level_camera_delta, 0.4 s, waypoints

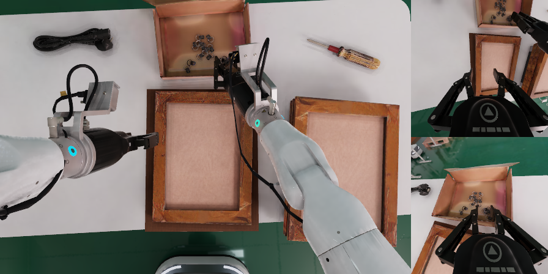R 57 801 255, -27 68 68, 96 17 21, 35. L -129 691 48, 24 96 17, 97 -24 0, 60. Camera 856, 1 100 7, 100 -1 0

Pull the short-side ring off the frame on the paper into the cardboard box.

R549420420479498495501 L500500500500500500499
